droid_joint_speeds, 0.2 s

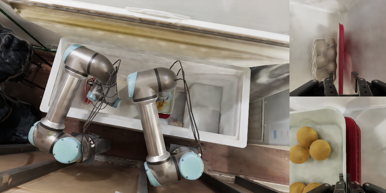R joints 112 -16 105 -173 -106 23, 436 -70 253, -1 -30 -96, 3 95 -30, 5. L joints 74 -13 115 -185 -65 -17, 457 394 256, 3 44 -90, 5 89 44, 37. Camera 98 -61 1748, 21 3 -98, 12 -99 0

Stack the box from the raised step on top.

[0.00, 0.00, 0.00, 0.00, 0.00, 0.00, 1.00, 0.00, 0.00, 0.00, 0.00, 0.00, 0.00, 0.57]
